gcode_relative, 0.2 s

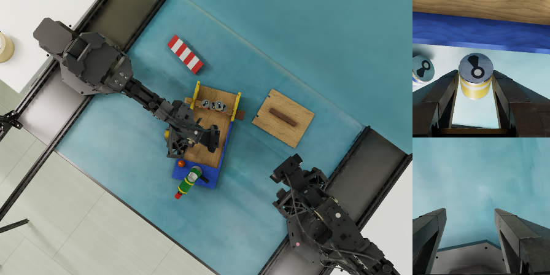R 48 -268 169, 5 20 -98, 97 -24 0, 40. L -37 116 32, -22 38 -90, -87 -49 1, 24. Camera -27 -23 1068, 5 3 -100, 59 -81 0

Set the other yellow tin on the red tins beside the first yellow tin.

T1 G91 G1 X0.0 Y0.0 Z0.0 A0.0 B0.0 C0.0 S40.0
T2 G91 G1 X13.8 Y6.2 Z42.8 A-6.3 B-0.4 C2.3 S0.0
